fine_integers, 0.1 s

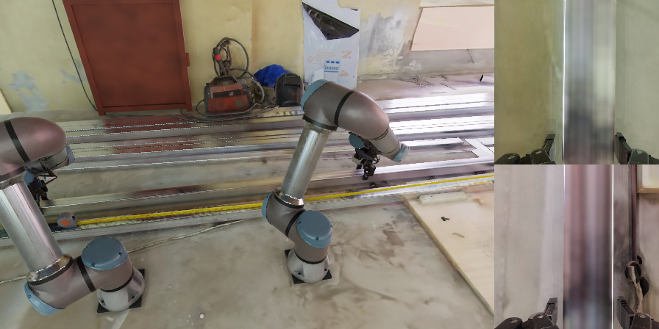R 419 -730 43, 1 0 -100, -100 1 -1, 66. L 426 718 34, 0 0 -100, 100 0 0, 66. Camera -620 -10 1003, 77 -12 -62, -15 -99 0
41882,-72985,4266,-22131,22284,-120,6635,42618,71797,3416,-22200,-22225,90,6615

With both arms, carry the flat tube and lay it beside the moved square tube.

41991,-72986,7779,-22147,22280,-151,5999,42835,71774,6938,-22226,-22223,63,5999
